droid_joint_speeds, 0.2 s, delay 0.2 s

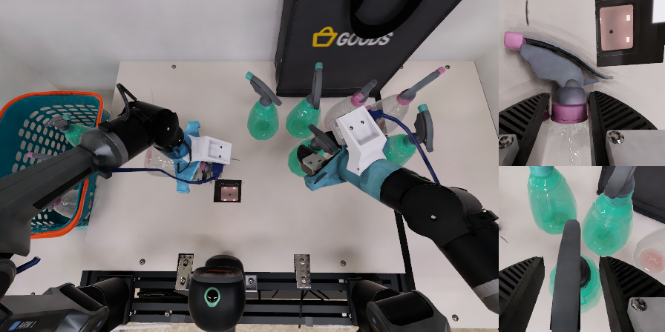R joints 13 69 -37 30 22 -38, 314 -162 142, 61 35 -71, 49 -87 -1, 50. L joints -28 108 -68 -9 53 73, 299 100 21, -2 -13 -99, -100 9 1, 31. Camera 140 -26 583, 28 1 -96, 1 -100 -1

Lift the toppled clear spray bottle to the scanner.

[-0.02, -0.21, -0.23, -0.45, 0.41, 0.46, 0.46, -0.04, -0.14, -0.31, 0.16, 0.47, -0.12, 1.00]
